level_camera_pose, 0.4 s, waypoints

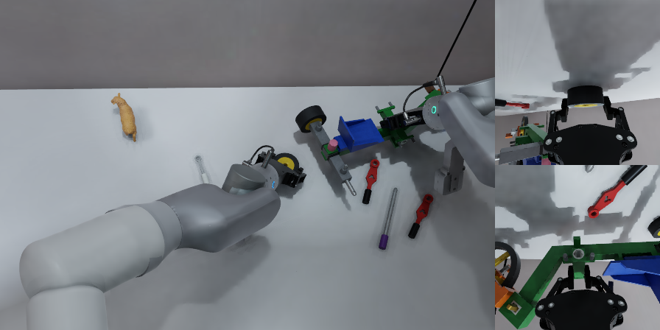R 281 950 561, -28 87 42, -92 -11 -38, 16. L 72 1024 500, 33 77 55, -86 0 52, 55. Camera 1052, 0 90 44, 100 0 0
R570738390472587542408489462016 L518756375533577555414500552055

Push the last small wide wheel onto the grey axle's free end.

R570738390472587542408489462000 L518748375533577555414500552045
